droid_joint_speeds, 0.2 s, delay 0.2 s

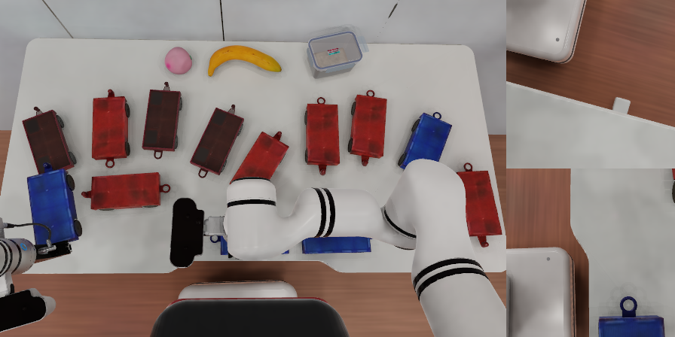R joints 65 114 -133 -96 -124 -95 180, 205 7 119, -1 9 -100, 100 0 -1, 34. L joints -19 -44 148 124 122 50 -75, 179 348 114, 8 2 -100, -25 97 0, 21. Camera 149 -8 858, 25 -3 -97, -2 -100 3

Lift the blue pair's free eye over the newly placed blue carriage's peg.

[0.01, -0.01, -0.01, 0.00, 0.01, 0.01, 0.00, 0.46, -0.36, 0.04, 0.34, -0.02, -0.13, -0.25, 1.53, 1.00]
